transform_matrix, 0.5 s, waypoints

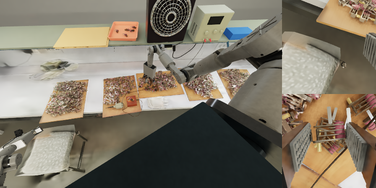R 589 -427 67, 0 0 -100, -95 -31 0, 39. L 602 436 108, 73 0 -68, 0 -100 -1, 81. Base. Head -31 54. Camera 53 -32 833, 50 -30 -82, -51 -86 0
right matrix: 0.309 -0.951 0.002 0.589 -0.951 -0.309 0.000 -0.427 0.001 -0.001 -1.000 0.067; gripper: 0.039
left matrix: 0.681 -0.003 0.733 0.602 -0.006 -1.000 0.001 0.436 0.733 -0.005 -0.681 0.108; gripper: 0.081
base: 0.000 0.000 0.000
head: -0.549 0.950

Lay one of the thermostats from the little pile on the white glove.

right matrix: 0.310 -0.951 0.005 0.590 -0.951 -0.310 -0.002 -0.427 0.003 -0.004 -1.000 0.082; gripper: 0.027
left matrix: 0.680 -0.003 0.733 0.602 -0.006 -1.000 0.001 0.436 0.733 -0.005 -0.680 0.108
base: 0.000 0.000 -0.001
